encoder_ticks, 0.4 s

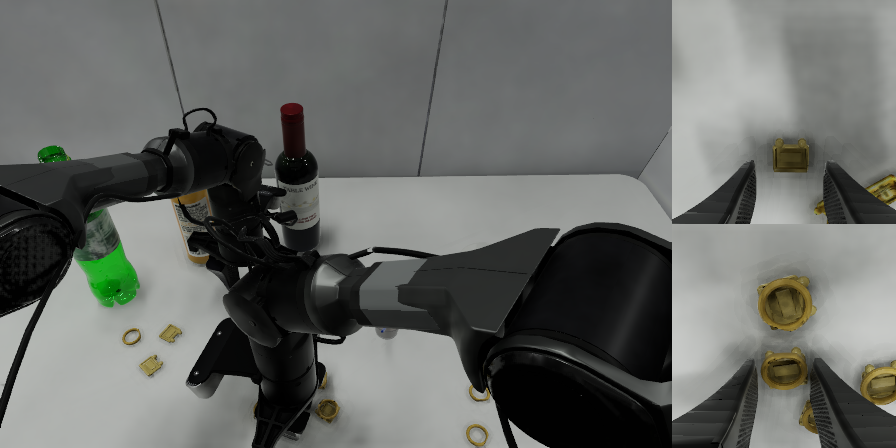R joints 55 128 -84 -2 54 -19, 244 22 17, -2 -1 -100, 96 -29 -1, 28. L joints -27 136 -108 2 67 -14, 420 95 34, -1 2 -100, -24 -97 -1, 37. Camera -8 -31 561, 72 1 -69, 1 -100 0
2675,3501,1093,2027,2665,1828,28,1737,3590,815,2069,2806,1886,37

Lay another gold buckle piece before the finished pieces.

2670,3471,1084,2026,2703,1843,39,1736,3604,837,2069,2770,1884,41
